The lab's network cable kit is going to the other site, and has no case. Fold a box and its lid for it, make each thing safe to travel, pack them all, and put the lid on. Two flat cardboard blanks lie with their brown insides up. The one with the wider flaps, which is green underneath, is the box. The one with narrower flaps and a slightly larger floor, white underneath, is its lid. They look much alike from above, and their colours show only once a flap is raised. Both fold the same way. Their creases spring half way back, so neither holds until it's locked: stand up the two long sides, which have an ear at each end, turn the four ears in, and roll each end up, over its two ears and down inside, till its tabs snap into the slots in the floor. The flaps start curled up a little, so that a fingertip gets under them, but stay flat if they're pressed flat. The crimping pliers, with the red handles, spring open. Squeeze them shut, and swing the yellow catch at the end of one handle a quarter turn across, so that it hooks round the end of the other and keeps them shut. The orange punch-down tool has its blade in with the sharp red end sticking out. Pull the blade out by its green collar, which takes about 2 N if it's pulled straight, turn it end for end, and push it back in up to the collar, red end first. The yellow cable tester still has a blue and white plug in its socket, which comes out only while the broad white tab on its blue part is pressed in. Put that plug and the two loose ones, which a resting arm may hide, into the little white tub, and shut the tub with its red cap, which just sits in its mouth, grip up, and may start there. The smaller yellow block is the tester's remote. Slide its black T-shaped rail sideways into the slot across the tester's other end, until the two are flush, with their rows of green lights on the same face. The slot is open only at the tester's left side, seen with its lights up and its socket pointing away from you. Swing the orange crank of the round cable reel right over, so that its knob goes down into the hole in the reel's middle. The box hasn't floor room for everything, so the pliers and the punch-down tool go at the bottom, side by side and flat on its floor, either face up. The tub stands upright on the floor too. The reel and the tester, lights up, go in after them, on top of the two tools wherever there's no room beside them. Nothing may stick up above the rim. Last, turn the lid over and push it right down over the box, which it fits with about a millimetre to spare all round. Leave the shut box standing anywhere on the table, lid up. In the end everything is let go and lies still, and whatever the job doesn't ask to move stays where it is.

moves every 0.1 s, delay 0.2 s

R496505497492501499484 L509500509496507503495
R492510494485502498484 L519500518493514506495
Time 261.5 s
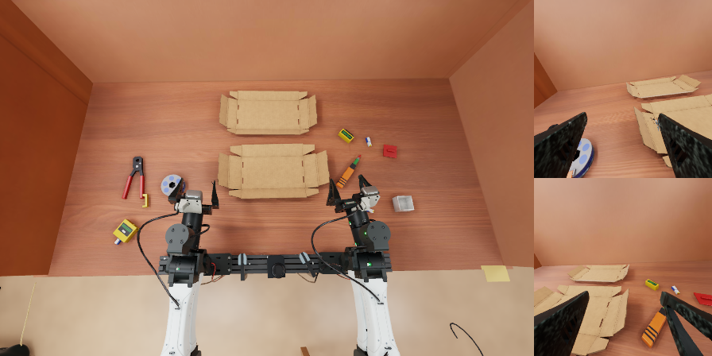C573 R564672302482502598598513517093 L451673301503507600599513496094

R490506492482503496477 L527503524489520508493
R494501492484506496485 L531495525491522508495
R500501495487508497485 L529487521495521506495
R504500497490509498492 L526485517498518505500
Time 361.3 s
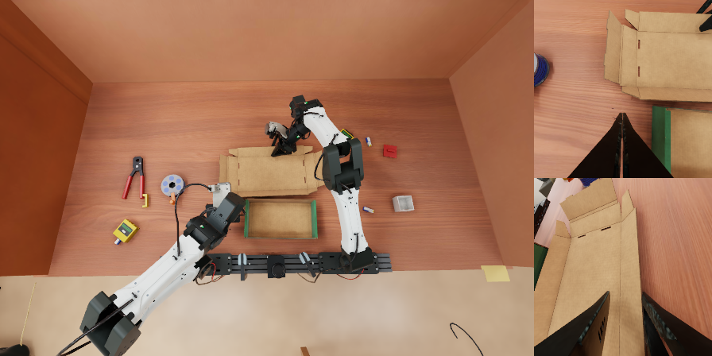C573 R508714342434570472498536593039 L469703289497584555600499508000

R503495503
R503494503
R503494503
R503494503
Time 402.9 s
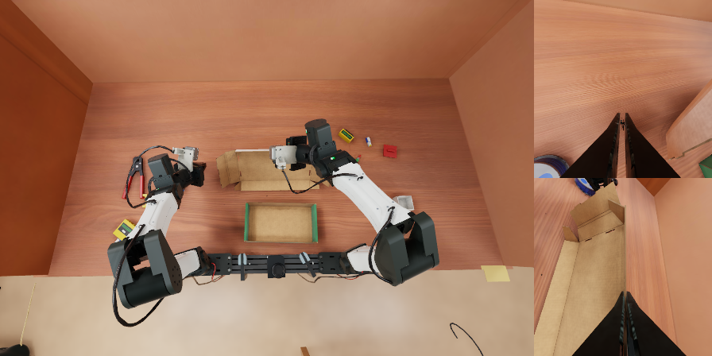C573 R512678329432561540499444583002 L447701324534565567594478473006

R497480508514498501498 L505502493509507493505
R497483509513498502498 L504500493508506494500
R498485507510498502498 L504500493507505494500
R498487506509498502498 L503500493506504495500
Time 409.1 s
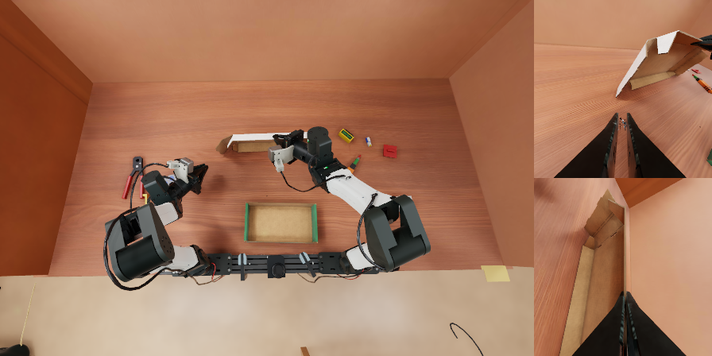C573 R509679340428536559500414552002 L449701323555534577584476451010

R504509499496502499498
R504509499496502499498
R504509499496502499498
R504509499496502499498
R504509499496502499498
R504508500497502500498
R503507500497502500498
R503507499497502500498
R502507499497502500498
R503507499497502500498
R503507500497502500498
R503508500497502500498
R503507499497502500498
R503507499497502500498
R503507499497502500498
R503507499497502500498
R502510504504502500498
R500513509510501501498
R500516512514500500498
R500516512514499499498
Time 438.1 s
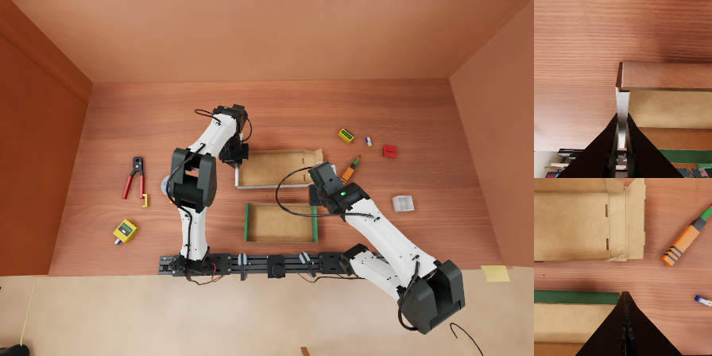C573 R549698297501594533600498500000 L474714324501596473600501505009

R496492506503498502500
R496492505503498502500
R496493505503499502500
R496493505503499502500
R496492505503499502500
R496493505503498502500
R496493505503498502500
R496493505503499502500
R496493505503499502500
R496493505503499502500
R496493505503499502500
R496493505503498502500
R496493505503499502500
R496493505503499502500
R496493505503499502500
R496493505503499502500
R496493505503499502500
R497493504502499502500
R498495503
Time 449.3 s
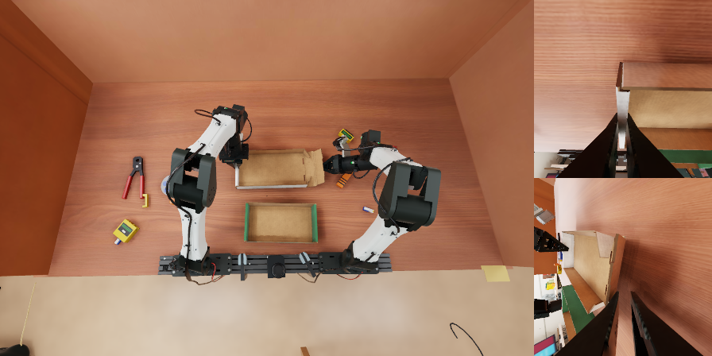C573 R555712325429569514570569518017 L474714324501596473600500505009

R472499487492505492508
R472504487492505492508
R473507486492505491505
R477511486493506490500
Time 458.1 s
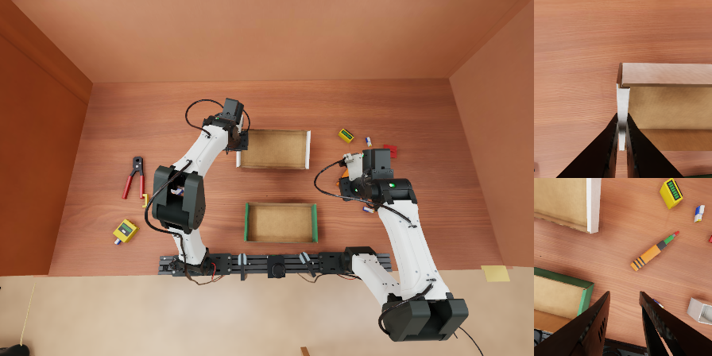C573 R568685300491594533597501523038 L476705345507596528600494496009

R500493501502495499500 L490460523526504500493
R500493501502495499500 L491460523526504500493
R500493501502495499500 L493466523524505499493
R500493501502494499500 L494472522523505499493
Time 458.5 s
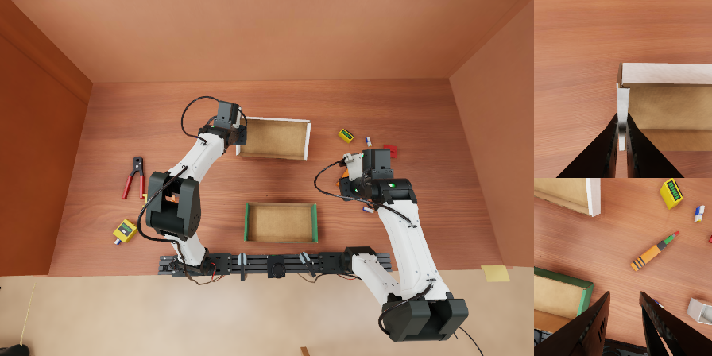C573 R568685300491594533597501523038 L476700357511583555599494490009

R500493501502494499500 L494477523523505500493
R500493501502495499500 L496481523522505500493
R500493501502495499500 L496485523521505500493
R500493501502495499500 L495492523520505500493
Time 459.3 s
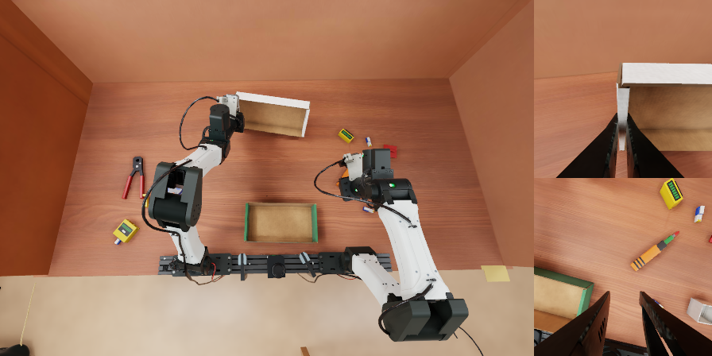C573 R568685300491594533597501523038 L475692378518544588598496482009

R500493501502495499500 L497485519513503500493
R500493501502495499500 L497478523515503500493
R500493501502496499500 L497479523512502500493
R501495501 L497485520509501500493
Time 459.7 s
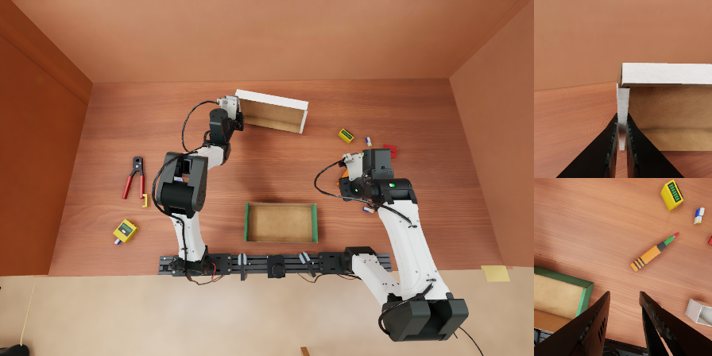C573 R568685300491594534597500525038 L474696384521532593598498479009

R501496500 L498489516506501500493
R501496500 L497488514505500501493
R501496500 L496486512505500501493
R501496500 L496487509504500501493
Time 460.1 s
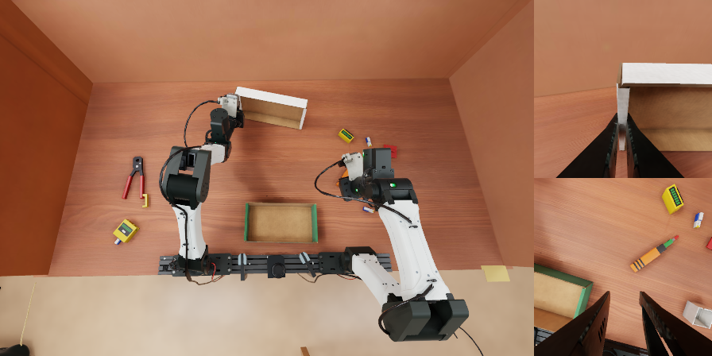C573 R568684300491594534596499528038 L475698389522526594597498478009

R501496500 L495490507503500501493
R501496500 L495492505
R500496500 L495495504
R500497500 L495498503
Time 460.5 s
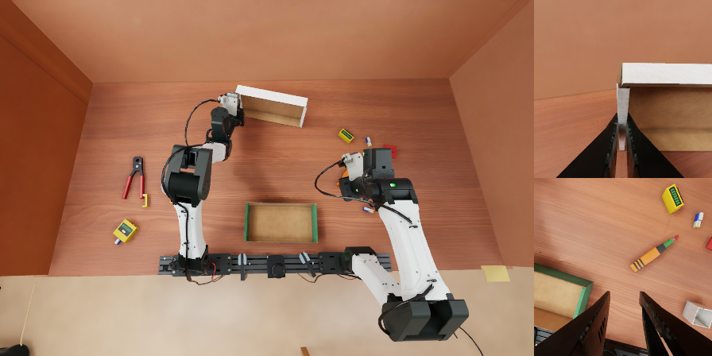C573 R568684300491594534596499528038 L475698391522524595597499478009

L495499503
L495499503
L495498502
L494498502
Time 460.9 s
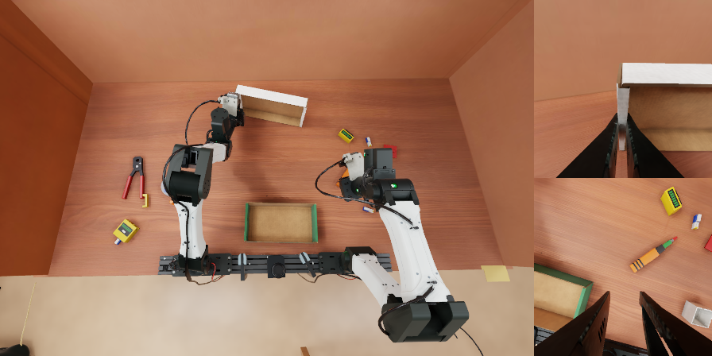C573 R568683300491593535596499528038 L475698391522522595597499477009

L494498502
L494498502
L495498502
L495498502
L495498502
L495498502
L495498502
L495498501
L496498501
L497498500
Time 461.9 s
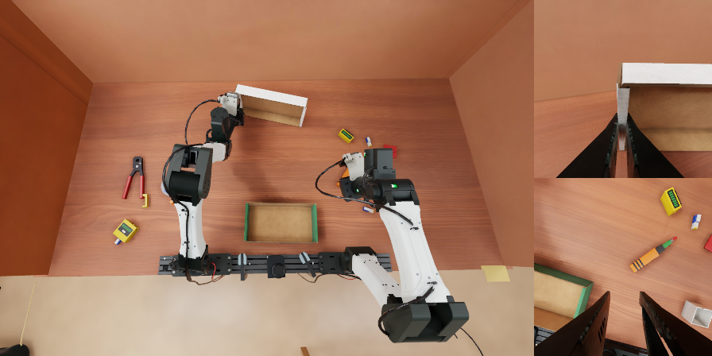C573 R568683300491593535596499528038 L475698391523522595597499477009

L497498500
L497498500
L497498500
L497498500
L497498500
L497498500
L498498500
L498498500
L498498500
L498498500
L498498500
L499498500
L499498500
L499498500
L499498500
L499498500
L499498500501499500514
L499498500501499500505
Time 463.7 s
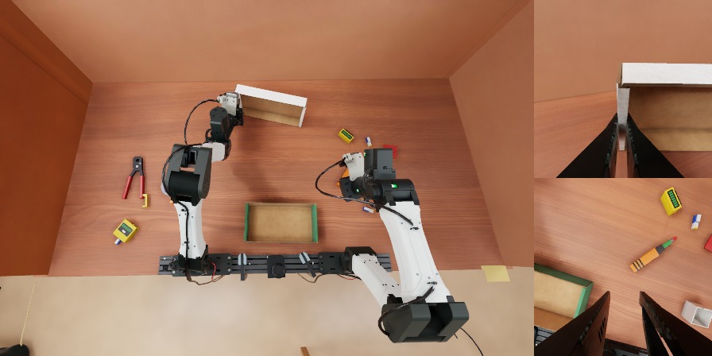C573 R568683300491593535596499528038 L474698392523523595597499476009

L499498500
L504495500
L507495499501502497500
L507495499501502496500
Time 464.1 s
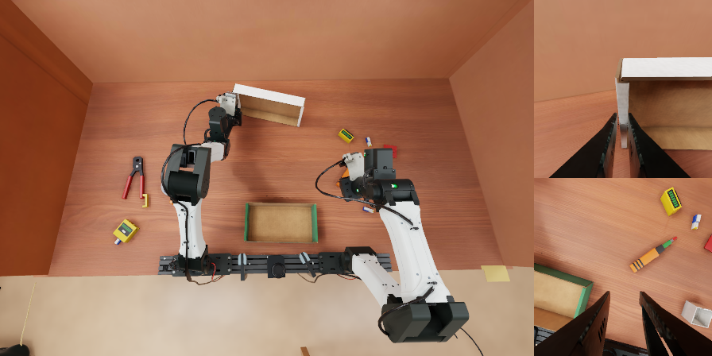C573 R568683300491593535596499528038 L472699392520524595598502478014

L508495499501502496500
L507496499501502496513
L507495499501502496513
L507495499501501497507
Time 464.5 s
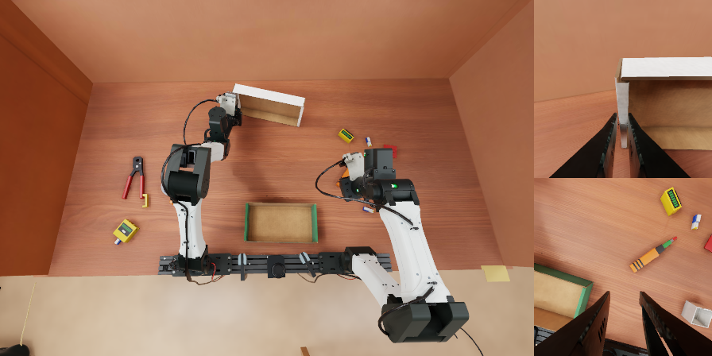C573 R568683300491593535596499528038 L472699392520524595598502478020

L507496499501501497500
L507495499501501496500
L508495499501502496500
L504489486502502497500
L500484472502502497500
L497474464504502497500
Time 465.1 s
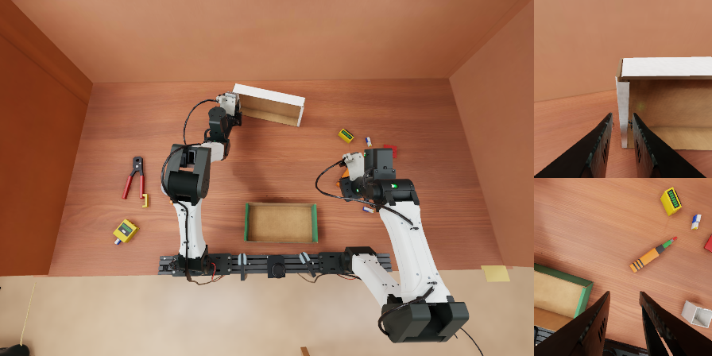C573 R568683300491593535596499528038 L472700391520525595598502479026

L494456466507502497500
L493449468507502496500
L494453468506503496500
L490461468502503497500
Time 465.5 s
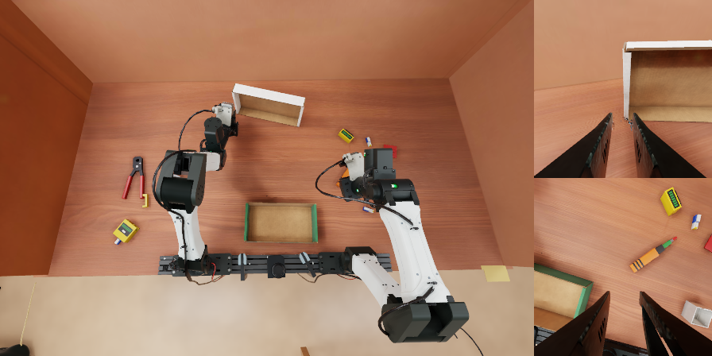C573 R568683300491593535596499528038 L468699380518528594598503480026

L486468468498503497500
L483470468496503497500
L492472480500504497500
L491479482498504497512
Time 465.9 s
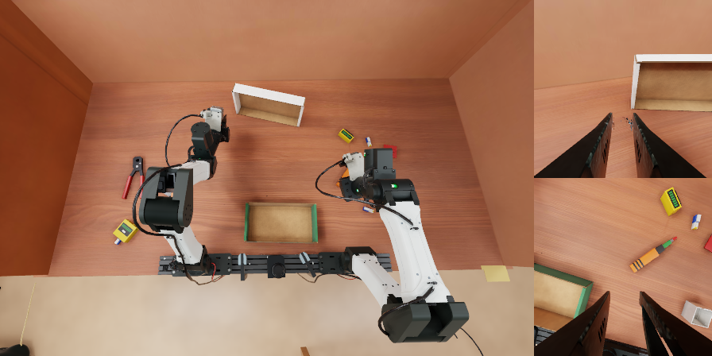C573 R568683300491593535596499528038 L460692369516532593598502482026

L486490479493504497512
L478493474490502498506
L475481478493502498508
L476474482494502499508
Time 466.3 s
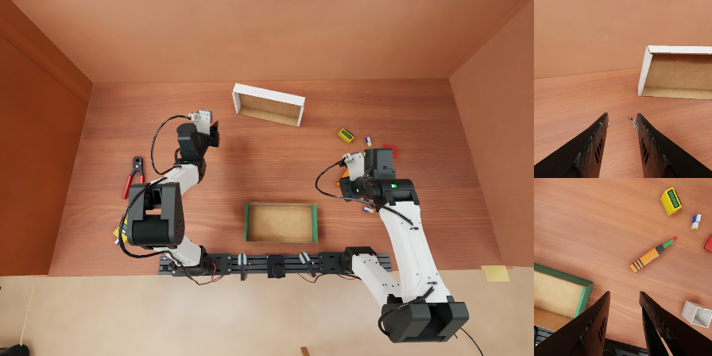C573 R568683300491593535596499528038 L449691360514546588599500485037

L477470487496503499500
L477468491497503500508
L476468492497503500508
L475473489496502500500
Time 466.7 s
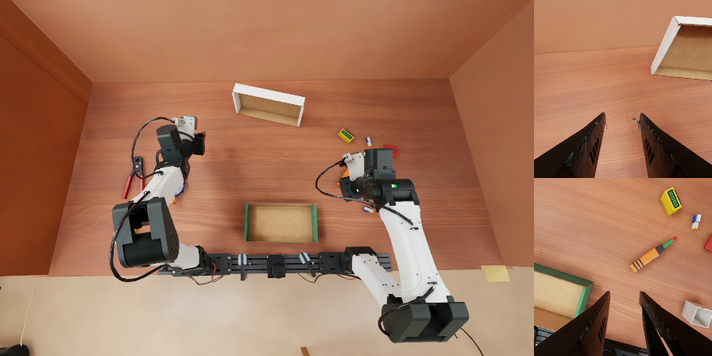C573 R568683300491593535596499528038 L437693351511562578599498488049

L486473497501503500500
L488477499502503500500
L488482498499503499500
L482486494496502499508
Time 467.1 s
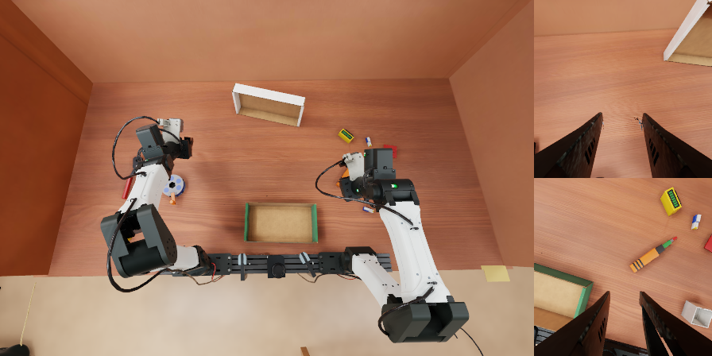C573 R568683300491593535596499528038 L429693345509570570599498490052

L479487496496501499508
L478489496495501500508
L477492495494500501505
L475494494494500501506
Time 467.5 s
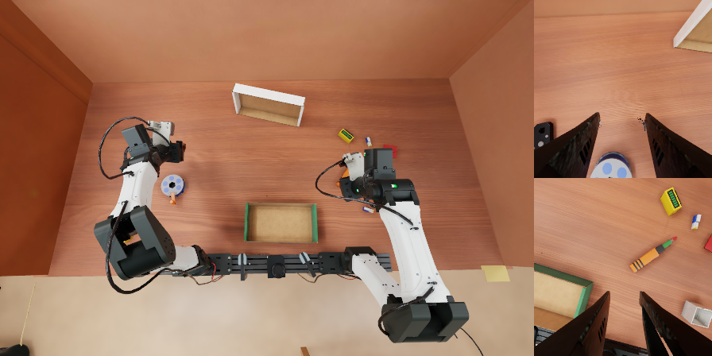C573 R568683300491593535596499528039 L420693337507580560600497492061

L473494494493499502500
L469495492492499503510
L466495490491499503508
L463496488490499503500
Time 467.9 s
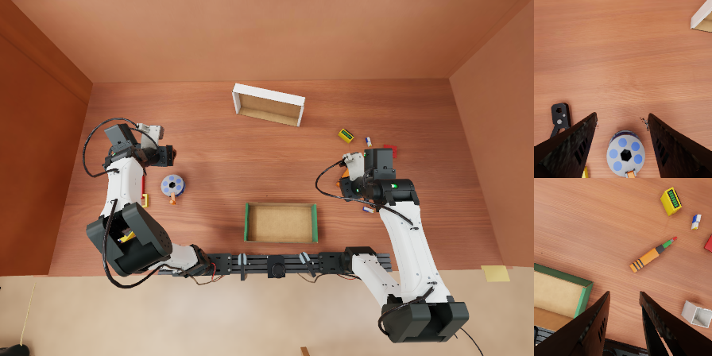C573 R568683300491593535596499528039 L413694331506587549600497494069

L474495497495499503500
L474496497495500503508
L473497492492499502508
L464498488489498503500
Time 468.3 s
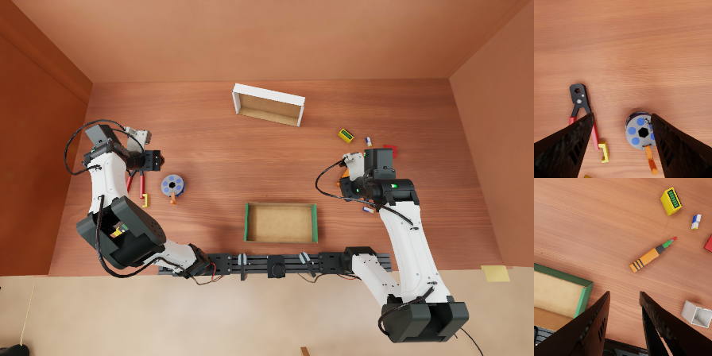C573 R568683300491593535596499528039 L402694323504594535600498495078

L473498495494498503500
L472499496494499504507
L471501491491498503507
L464503488489497503500
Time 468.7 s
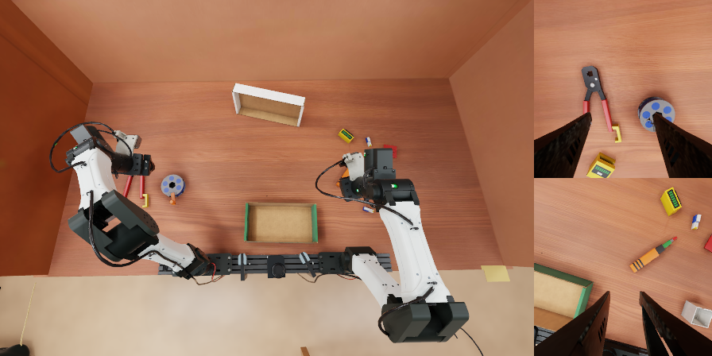C573 R568683300491593535596499528039 L393695317502597524600499497083

L473503494493497503500
L477506497494498503500
L481508498494498502500
L480510499494498502500
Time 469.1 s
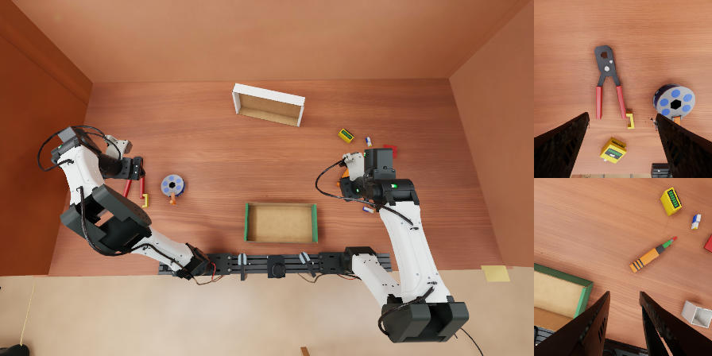C573 R568683300491593535596499528039 L385697311500599511600500499088

L482510499495497502500
L485508501497497502500
L487505502498498502500
L489504503499498502500
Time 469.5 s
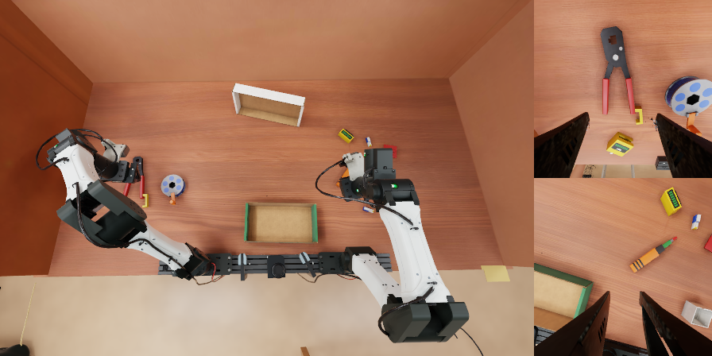C573 R568683300491593535596499528039 L379700308499600502600501499088

L490504504499498502500
L493503506
L497503508501497500500
L501504509503497499500
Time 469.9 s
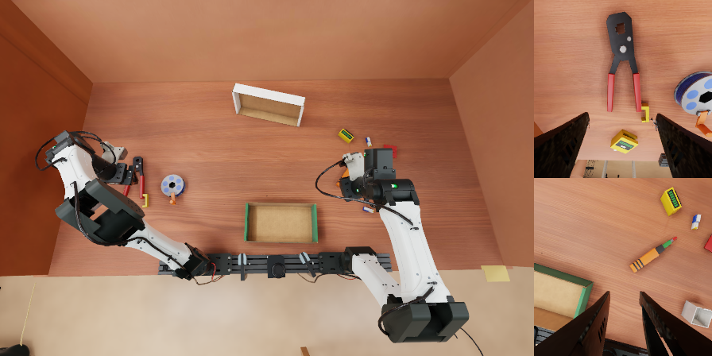C573 R568683300491593535596499528039 L377702305498600497600502499088

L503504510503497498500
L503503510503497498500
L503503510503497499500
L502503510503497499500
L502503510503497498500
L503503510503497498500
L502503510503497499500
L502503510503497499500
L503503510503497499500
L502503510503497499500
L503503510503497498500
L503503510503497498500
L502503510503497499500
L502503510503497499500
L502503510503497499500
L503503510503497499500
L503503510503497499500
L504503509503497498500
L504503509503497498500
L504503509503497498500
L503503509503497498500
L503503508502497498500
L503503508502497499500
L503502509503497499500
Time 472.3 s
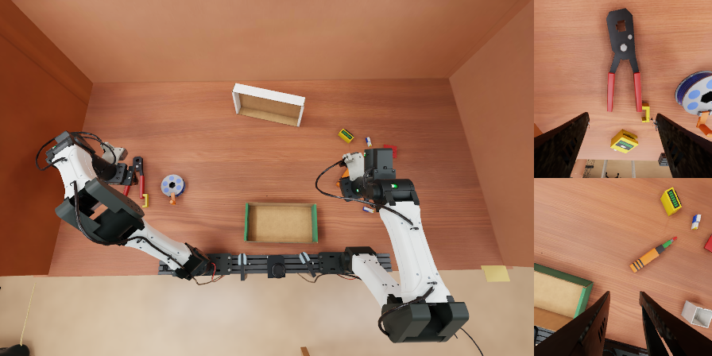C573 R568683300491593535596499528039 L377702305498600497600502500088

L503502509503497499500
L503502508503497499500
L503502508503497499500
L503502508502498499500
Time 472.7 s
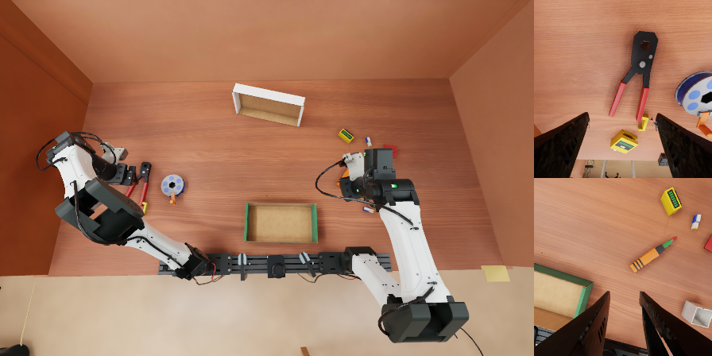C573 R568683300491593535596499528039 L377702305499600497600501500088

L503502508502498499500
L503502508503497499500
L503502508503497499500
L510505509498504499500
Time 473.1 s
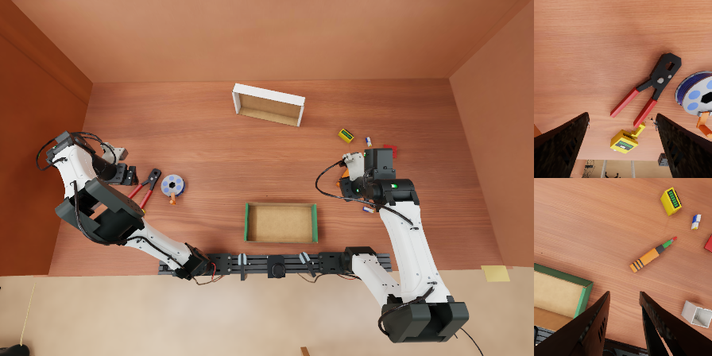C573 R568683300491593535596499528039 L377702305499600497600501500088

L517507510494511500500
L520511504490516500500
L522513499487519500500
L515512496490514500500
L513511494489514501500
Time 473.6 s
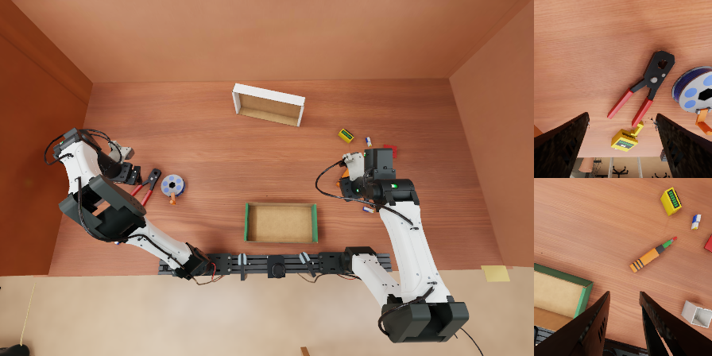C573 R568683300491593535596499528039 L381704306498599490599501488088

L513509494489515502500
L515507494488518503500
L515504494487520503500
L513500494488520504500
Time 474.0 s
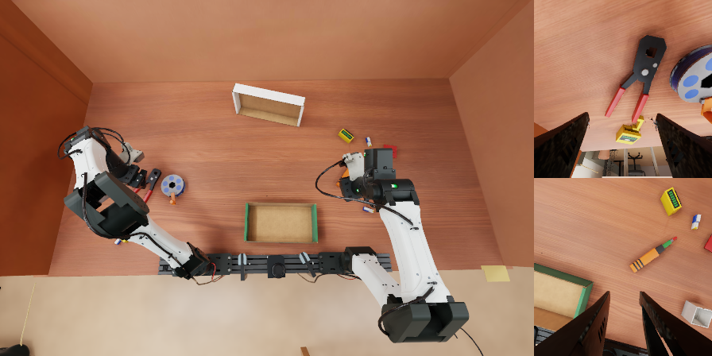C573 R568683300491593535596499528039 L384705304494598481597501475088

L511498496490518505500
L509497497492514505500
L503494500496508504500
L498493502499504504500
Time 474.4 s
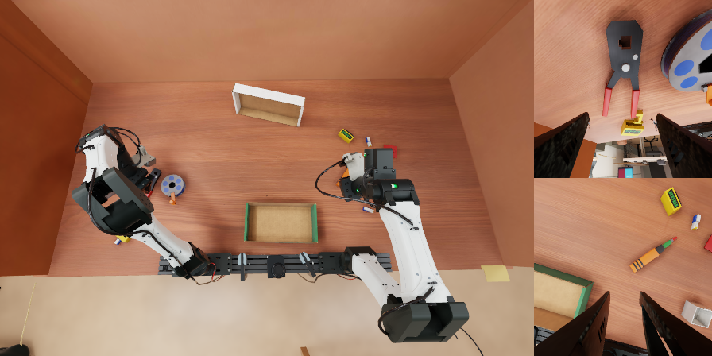C573 R568683300491593535596499528039 L387707302488595471590498457088

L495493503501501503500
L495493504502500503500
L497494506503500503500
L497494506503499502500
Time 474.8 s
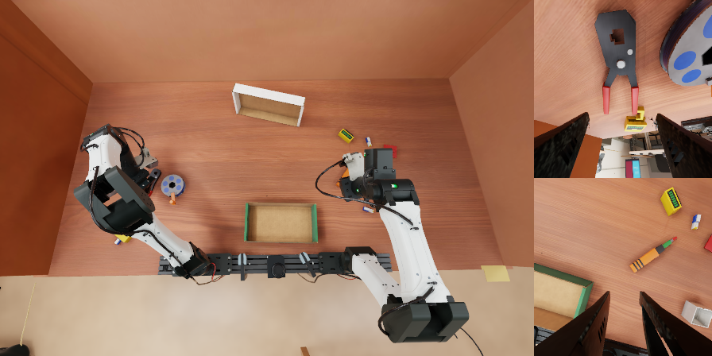C573 R568683300491593535596499528039 L387706301484593468588498452088

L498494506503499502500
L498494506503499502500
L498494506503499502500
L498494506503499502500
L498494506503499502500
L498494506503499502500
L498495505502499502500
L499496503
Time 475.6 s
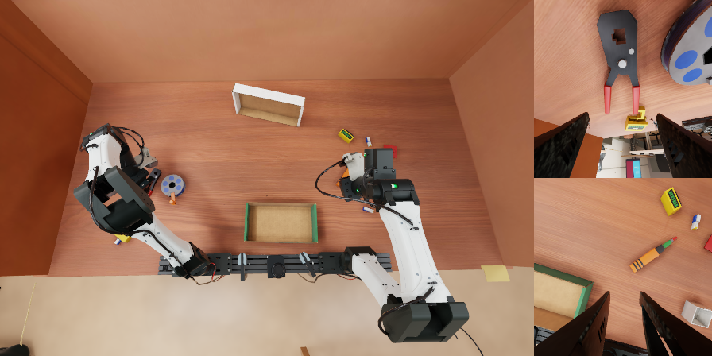C573 R568683300491593535596499528039 L387706301484593468588499452088

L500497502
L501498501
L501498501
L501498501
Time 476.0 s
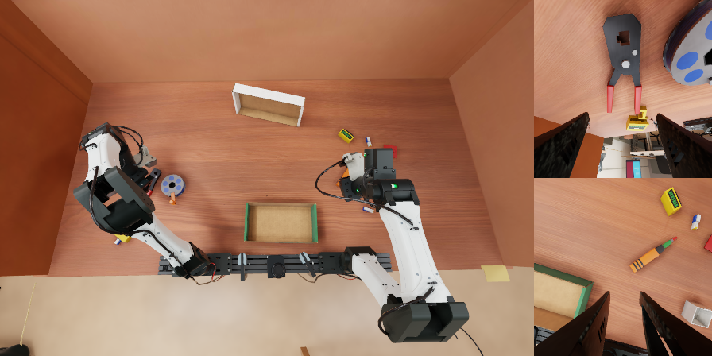C573 R568683300491593535596499528039 L386705302483594469588500452088

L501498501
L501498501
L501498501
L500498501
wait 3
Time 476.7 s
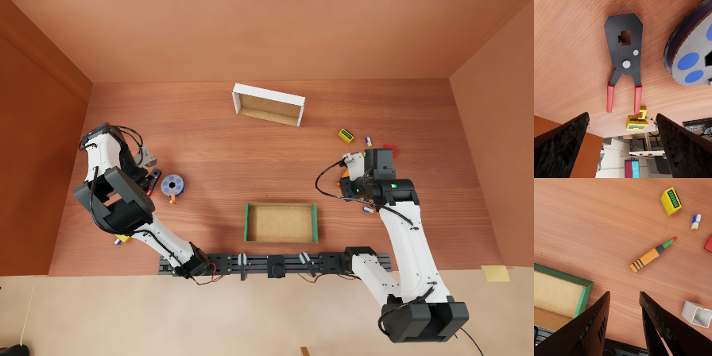C573 R568683300491593535596499528039 L386705302483594469588500453088

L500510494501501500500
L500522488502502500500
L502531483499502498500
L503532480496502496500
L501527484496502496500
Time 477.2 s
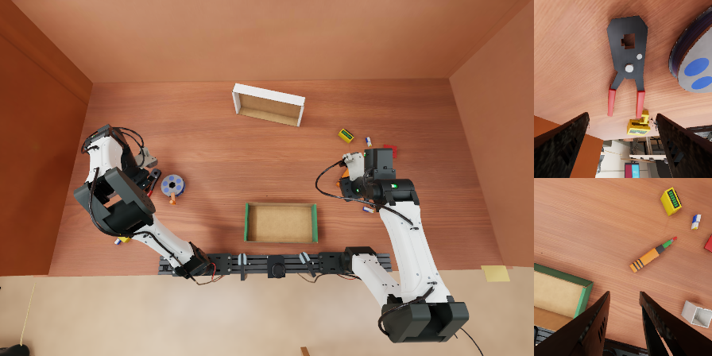C573 R568683300491593535596499528039 L386709302481594472588503453088

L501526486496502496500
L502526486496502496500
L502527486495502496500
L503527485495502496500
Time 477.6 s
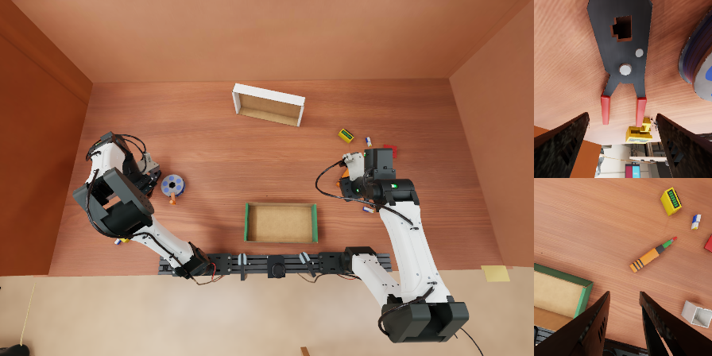C573 R568683300491593535596499528039 L385714299481594472588504452088

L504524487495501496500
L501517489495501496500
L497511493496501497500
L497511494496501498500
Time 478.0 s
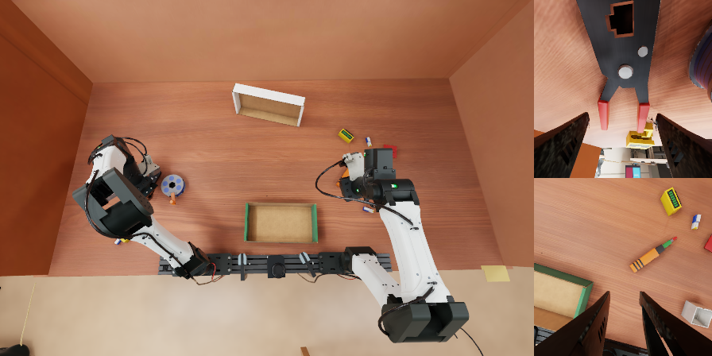C573 R568683300491593535596499528039 L385716298481594473588504452088

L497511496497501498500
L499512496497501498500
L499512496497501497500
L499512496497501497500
